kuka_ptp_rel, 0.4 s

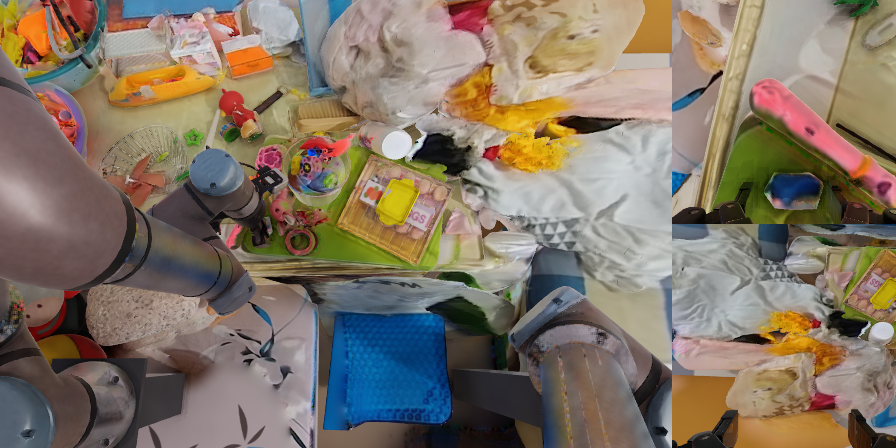R joints 45 -127 110 -95 -71 -41, 376 -478 634, 49 -2 -87, -1 100 -2, 87. L joints 40 -52 135 -178 -92 26, 370 171 61, 2 -9 -100, 97 26 0, 62. Camera 80 4 958, 31 0 -95, 0 -100 0

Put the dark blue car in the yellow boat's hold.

R: GRIP(87.6)
L: PTP_REL {A1 0.00, A2 0.71, A3 -0.12, A4 -0.59, A5 0.00, A6 0.00}
L: GRIP(61.2)
